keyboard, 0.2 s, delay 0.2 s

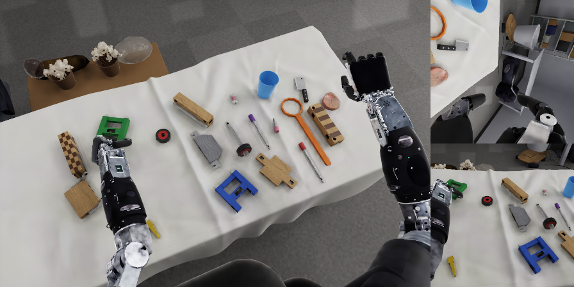R 332 535 484, -5 47 88, -25 -86 44, 42, tips 28 8 145, 17 72 142, 2 26 75, -14 30 76, -32 34 79. L -284 755 390, 18 76 63, -98 12 14, 16, tips -16 28 139, -5 68 135, 6 33 70, 22 35 69, 39 39 69. Camera 764, 1 89 45, 100 -1 0

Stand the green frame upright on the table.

R> x2 L> d1 r15 s3 x16
